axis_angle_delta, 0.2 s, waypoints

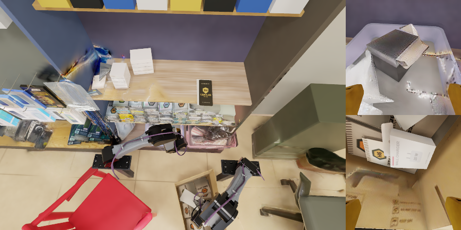R -264 -207 240, -31 -20 -93, 53 -85 0, 92. L 292 51 288, 91 19 -37, 20 -98 -1, 93. Camera -187 8 1464, 46 2 -89, 5 -100 0

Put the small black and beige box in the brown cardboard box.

right position: 0.3 -0.1 5.2; rotation: -0.69 -0.72 0.00 1.1; gripper: 9.3
left position: 0.0 0.0 0.0; gripper: 9.3
